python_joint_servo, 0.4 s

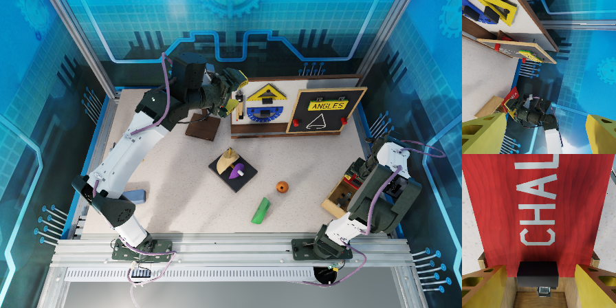R joints -36 89 60 -60 0 7, 218 -459 87, 1 -1 -100, -67 -74 0, 55. L joints -35 97 116 -44 18 -82, 342 -25 427, 49 -76 -42, 22 -35 91, 64. Camera -158 -4 961, 50 0 -87, -1 -100 -1
right.servo_j([-0.634, 1.561, 1.055, -1.039, -0.008, 0.122])
right.gripper.move(0.055)
left.servo_j([-0.607, 1.689, 2.016, -0.775, 0.310, -1.426])
left.gripper.move(0.064)

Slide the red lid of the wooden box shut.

right.servo_j([-0.634, 1.566, 1.055, -1.039, -0.008, 0.122])
right.gripper.move(0.041)
